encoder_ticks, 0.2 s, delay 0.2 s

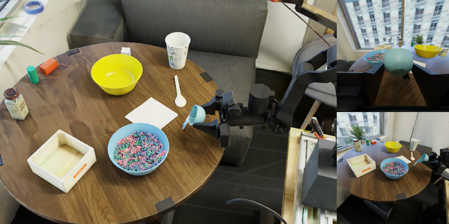R joints 0 113 29 80 -16 3, 442 48 102, 96 27 -7, 27 -96 -7, 54. Camera 319 749 928, 19 -64 -75, -96 -28 0
2050,3337,2377,2962,1870,2081,54

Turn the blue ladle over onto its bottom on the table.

2041,3353,2335,3008,1863,2077,50
